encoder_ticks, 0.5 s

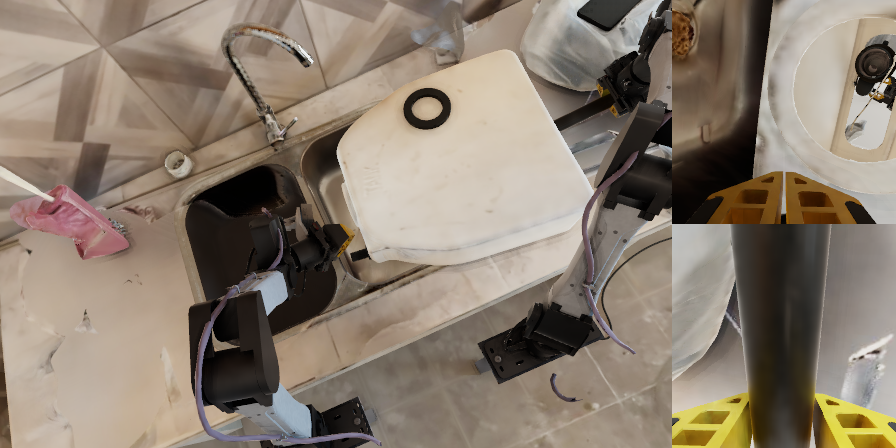R joints -47 134 119 -64 -7 43, 357 -584 69, 23 -5 -97, -97 -2 -23, 27. L joints -13 109 45 14 56 -47, 337 15 42, 17 -89 -43, 11 -42 90, 0. Camera 0 6 914, 39 2 -92, -37 -91 -18
1508,3567,3403,1318,1964,2533,27,1903,3292,2562,2210,2688,1510,0

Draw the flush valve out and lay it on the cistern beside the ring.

1501,3577,3412,1317,1932,2520,0,1903,3292,2562,2210,2688,1510,0
